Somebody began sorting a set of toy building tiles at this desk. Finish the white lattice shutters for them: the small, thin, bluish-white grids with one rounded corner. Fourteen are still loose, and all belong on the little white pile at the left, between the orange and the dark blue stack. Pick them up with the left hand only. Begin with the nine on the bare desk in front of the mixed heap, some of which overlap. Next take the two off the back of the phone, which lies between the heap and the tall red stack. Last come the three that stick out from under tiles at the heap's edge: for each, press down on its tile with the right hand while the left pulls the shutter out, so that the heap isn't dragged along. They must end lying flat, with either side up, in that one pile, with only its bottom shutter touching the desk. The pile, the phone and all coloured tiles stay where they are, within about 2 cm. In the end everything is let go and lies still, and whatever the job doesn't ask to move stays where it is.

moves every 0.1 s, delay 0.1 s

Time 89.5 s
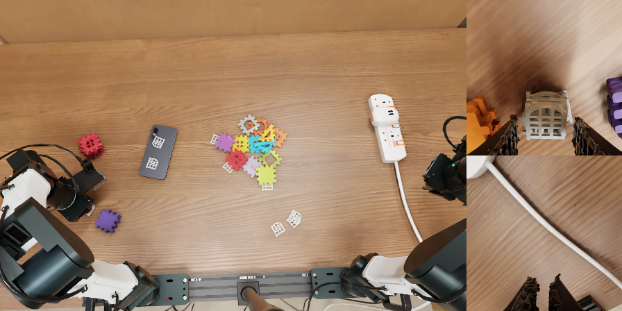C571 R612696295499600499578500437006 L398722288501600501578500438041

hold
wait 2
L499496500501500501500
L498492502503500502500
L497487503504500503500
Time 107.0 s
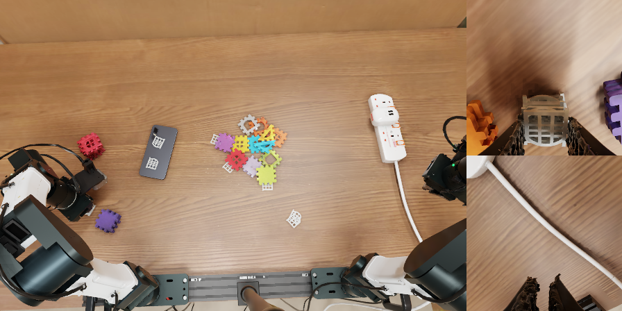C571 R612696295499600499578500437006 L399722288502600499578498437027

L498495500
L498496500
L499498500
hold
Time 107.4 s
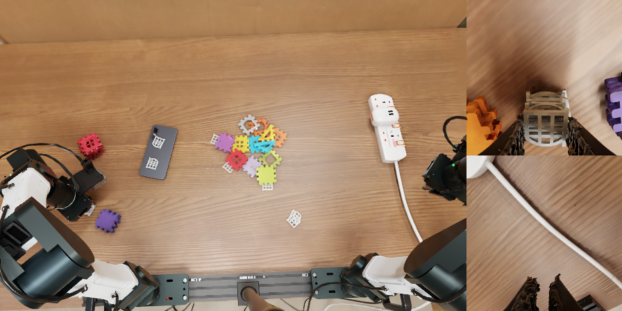C571 R612696295499600499578500437006 L398721288501600500578499437027

hold
hold
L500500500500500499520
L500500500500500499520
L500500501501500500511
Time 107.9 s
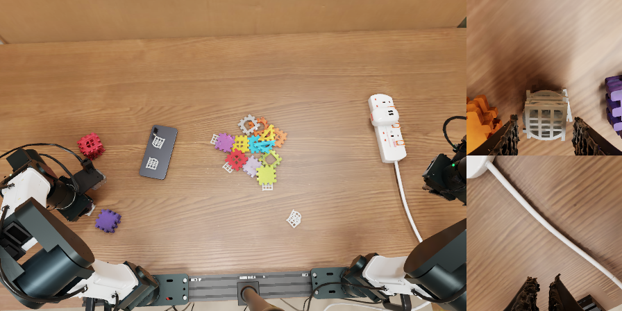C571 R612696295499600499578500437006 L398721288501600500578499437041

hold
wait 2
L500495502502500501500
L498491503503500502500
L497486504505500503500
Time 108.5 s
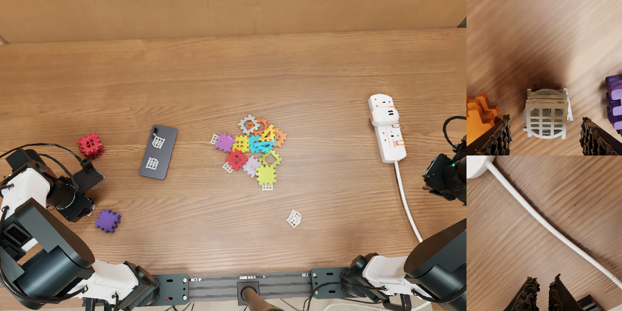C571 R612696295499600499578500437006 L398721288500600501578500437046

L497485505505500504500
L509487503504502502500
L521490500502505500500
L534495498500508499508
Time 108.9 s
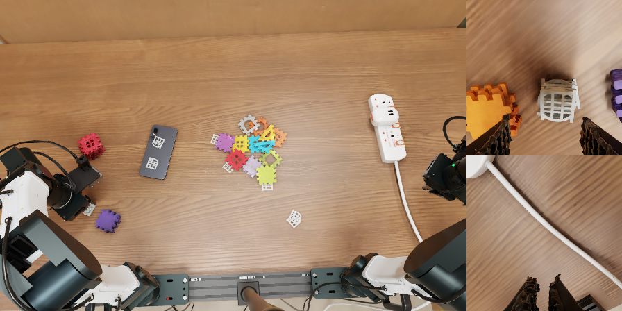C571 R612696295499600499578500437006 L397716289495600506577507437046

L542498499500510499508
L545501499500511499500
L545501498500511499500
L545502497499511499500
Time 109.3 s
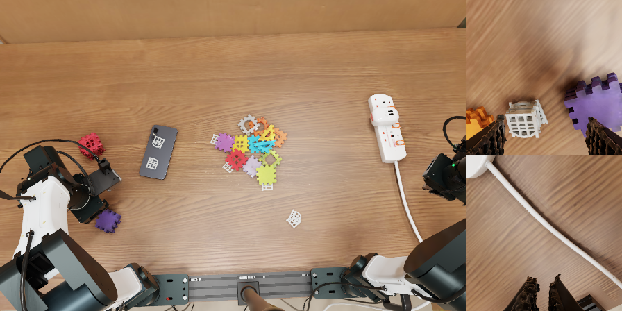C571 R612696295499600499578500437006 L410714289496600507568508427053

L544502497499511499500
L543502497499511499500
L543502496499511499500
L543502495498512499500
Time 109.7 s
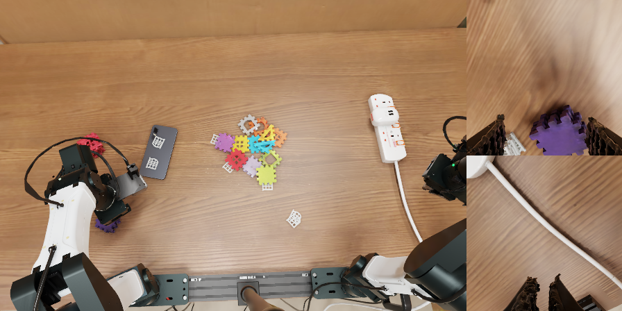C571 R612696295499600499578500437006 L424714289498600508555508417053

L543502495498512499500
L542502495499512500500
L542502495499512500500
L542502494498512500500
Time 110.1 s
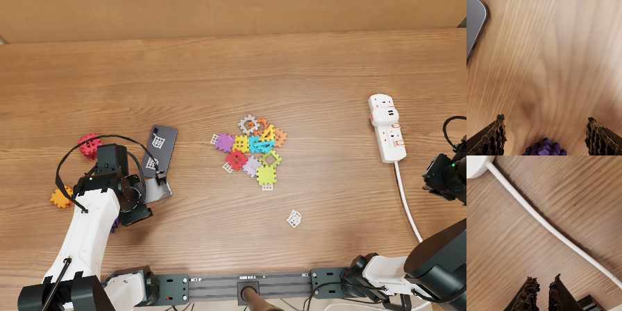C571 R612696295499600499578500437006 L439714288500600508539507408053

L541502494498513501500
L540503494498513501500
L540503494498513501500
L540503494498513501500
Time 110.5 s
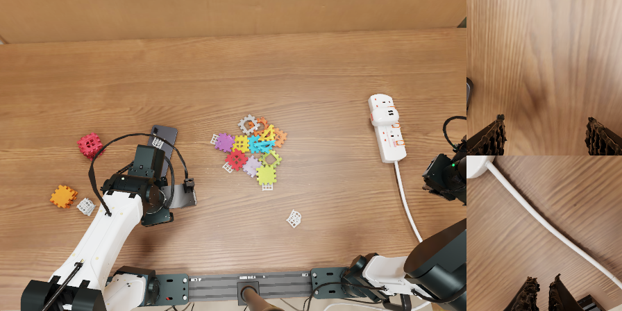C571 R612696295499600499578500437006 L454714287502600507520507402054

L540503495498513501500
L540501498499513501500
L542499502500514501500
L545497506501514501500
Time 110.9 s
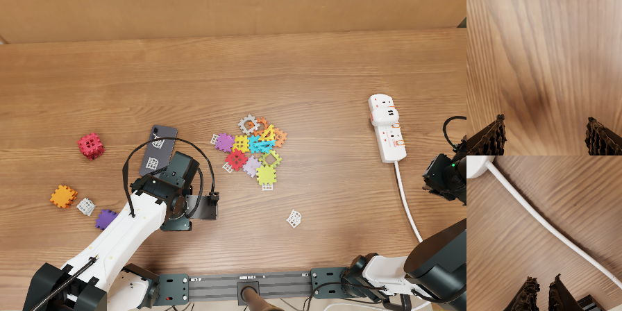C571 R612696295499600499578500437006 L466715284502600503500503400054

L546497506502515500500
L546497506502514500500
L547497506502515500500
L548497506502515500500
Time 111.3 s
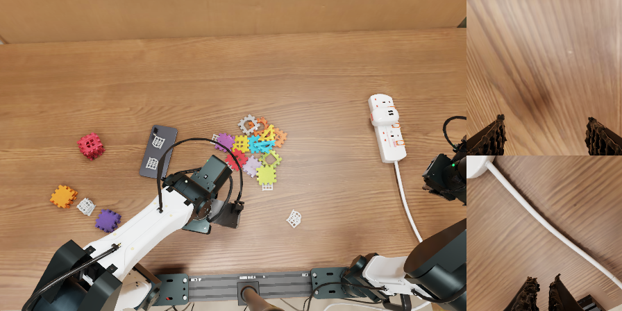C571 R612696295499600499578500437006 L480715283502600502481502402054

L549498505502515499500
L549498505502515499500
L549499504502516499500
L550499503502517499500
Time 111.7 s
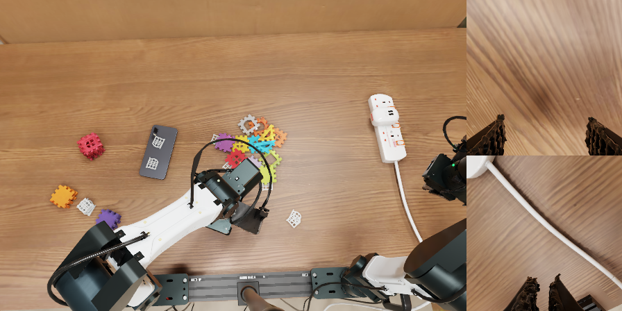C571 R612696295499600499578500437006 L494715283503600502464502407054

L550499502501517499500
L550500501501516500500
L550500499500516500500
L549501498500516500500
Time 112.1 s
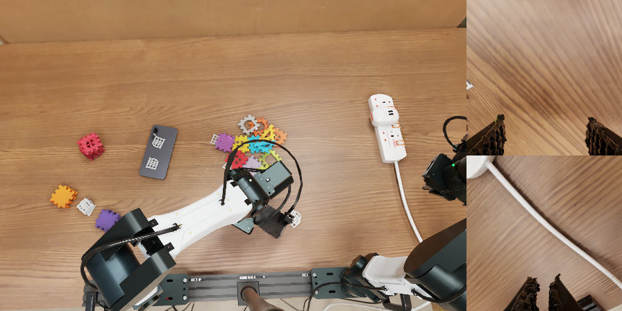C571 R612696295499600499578500437006 L509714284504600502449504414054

L549502498500516500500
L549504497500515500500
L548506496500515500500
L535505496500510500500
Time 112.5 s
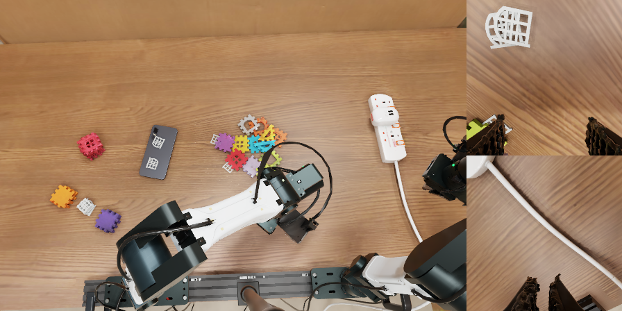C571 R612696295499600499578500437006 L523715284504600502436504423054

L531507496500509500500
L529509497500508500500
L531511496499508500500
L525510496499506501500
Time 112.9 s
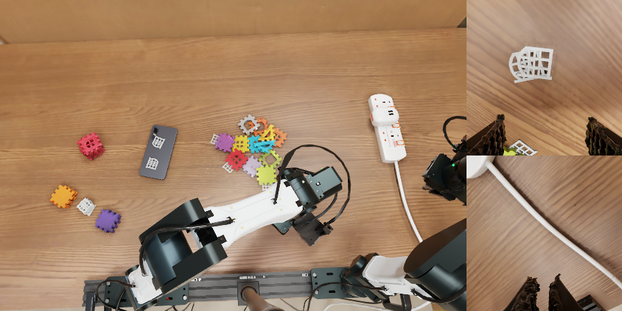C571 R612696295499600499578500437006 L531716284504600502430504429054

L521510496499505500500
L519511496499504500500
L517512496499504500500
L516512495499504500500
